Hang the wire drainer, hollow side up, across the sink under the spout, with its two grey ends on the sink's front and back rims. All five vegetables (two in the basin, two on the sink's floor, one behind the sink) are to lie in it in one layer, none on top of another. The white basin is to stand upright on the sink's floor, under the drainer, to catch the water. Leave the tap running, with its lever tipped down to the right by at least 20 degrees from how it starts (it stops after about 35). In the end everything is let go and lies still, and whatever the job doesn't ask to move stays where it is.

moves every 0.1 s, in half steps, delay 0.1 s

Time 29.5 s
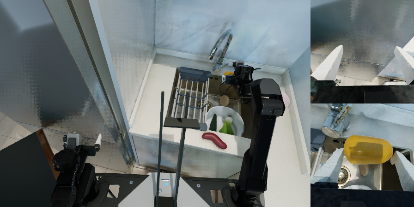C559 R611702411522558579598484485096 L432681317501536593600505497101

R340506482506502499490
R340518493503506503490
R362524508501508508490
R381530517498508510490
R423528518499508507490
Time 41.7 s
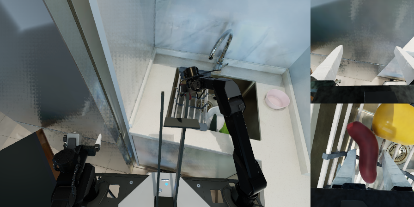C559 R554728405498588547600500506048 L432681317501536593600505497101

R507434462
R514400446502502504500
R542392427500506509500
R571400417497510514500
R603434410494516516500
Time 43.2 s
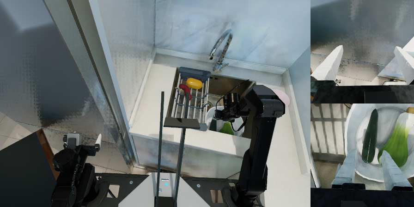C559 R597744363496596529597511477048 L432681317501536593600505497101

R500566496492502501500
R499534498
R500514504
R499504503
hold
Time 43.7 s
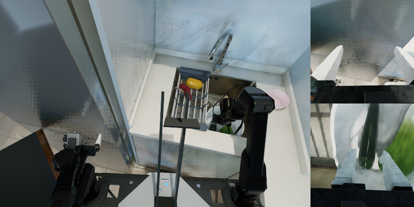C559 R597752362496597525597510476048 L432681317501536593600505497101

hold
hold
hold
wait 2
R499508503496502495510
R501514506492502491510
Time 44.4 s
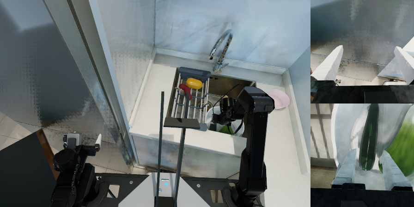C559 R598752363497597525596509475052 L432681317501536593600505497101

R498532510486502489506
R495548513484502489500
R495554509489500494500
R498552501492498497500
R500538496
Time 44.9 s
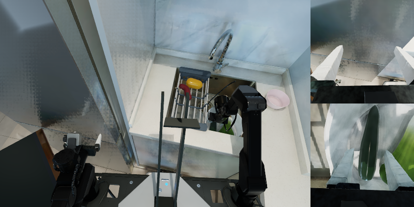C559 R598761366504598518596501473057 L432681317501536593600505497101

R499526498
R499512498
R499506498
hold
hold
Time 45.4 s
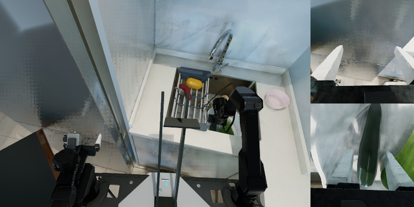C559 R598764365505599516596500473057 L432681317501536593600505497101

hold
hold
R498500501500500500460
R500500500500500500460
R499500498500500500460
R499500498500500500461
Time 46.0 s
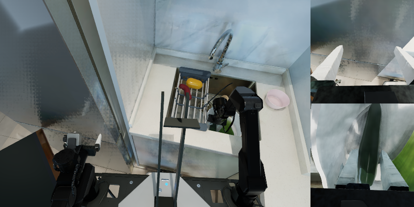C559 R598764365505599516596500473040 L432681317501536593600505497101

R501500502500500500462
R500498500500500500462
R500482500
R500466500
R508422509500500504490
R516384521501498508490
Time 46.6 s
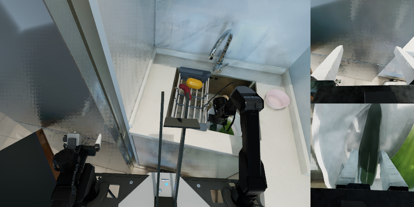C559 R597760363504599513597499474039 L432681317501536593600505497101

R509348535507498510490
R502330545511500510490
R474330542509502505490
R455336541508504499490
R420354541507500497490
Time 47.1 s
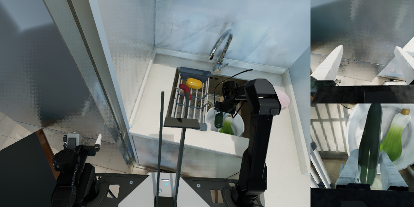C559 R595726369499599512596504472039 L432681317501536593600505497101

R403368542507496495490
R378412544504492494490
R362454544504494494490
R368504531500492496490
R385530522499492498490
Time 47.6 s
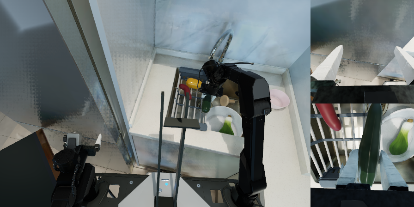C559 R568705380504598518597501474039 L432681317501536593600505497101

R422534510
R450526506
R478516501
R494506501
hold
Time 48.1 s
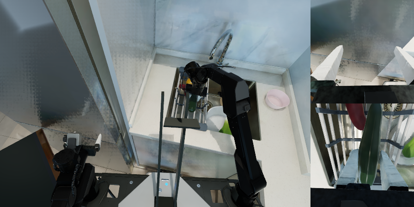C559 R557711381504598517597500476039 L432681317501536593600505497101

hold
hold
R490502498
R481504497
R457516492
R438528488
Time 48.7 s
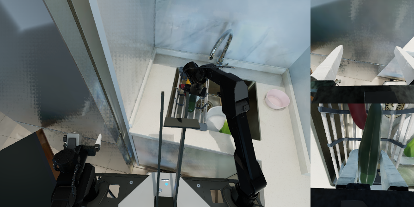C559 R554711381505598518597500474039 L432681317501536593600505497101

R433550481494498502490
R439562481494496501490
R466562487
R482556493
R497542493
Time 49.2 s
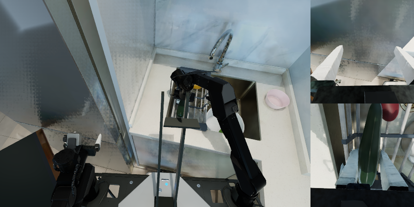C559 R543722378504599515597500476039 L432681317501536593600505497101

R501528497
R502514499
R501506502
hold
hold
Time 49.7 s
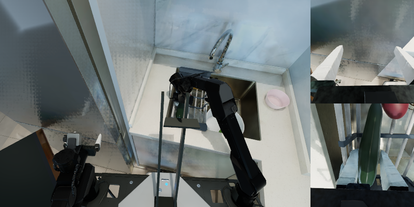C559 R542725377504599515597500476039 L432681317501536593600505497101

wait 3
R500500500498500501514
R500500500498500501513
R499484498500500500511
R496468495
R507434491
R515406485
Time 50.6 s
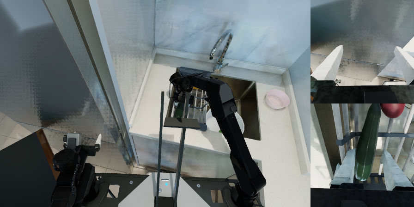C559 R543722376505599513597498477051 L432681317501536593600505497101

R557404480504504500500
R592416475506508499500
R630448468507508497500
R646468469511510500500
R651492465513512499500
